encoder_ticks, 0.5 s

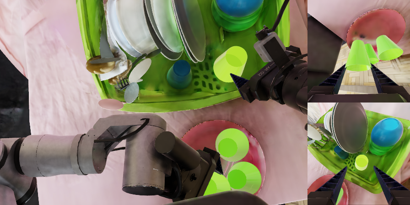R joints -36 -105 51 -138 -47 27 -40, 370 -251 176, 60 32 -73, 47 -88 -1, 84. L joints -65 27 -64 -121 78 74 -63, 119 -116 139, -32 -41 -85, 79 -61 0, 76. Camera 182 1 974, 18 -4 -98, -21 -98 0
1640,851,2630,479,1519,2358,1593,84,1312,2353,1324,672,2935,2891,1333,76

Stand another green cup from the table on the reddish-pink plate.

1648,868,2638,506,1537,2334,1568,84,1312,2353,1324,672,2935,2891,1333,36
